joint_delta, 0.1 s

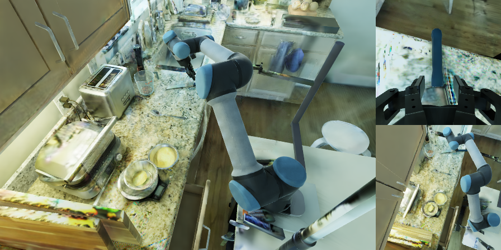R joints -235 -35 46 -92 -116 111, 480 -632 79, -45 -13 -88, -28 96 0, 43. Camera 267 448 873, 15 -64 -75, -97 -23 0

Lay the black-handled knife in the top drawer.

R493502529461498484501
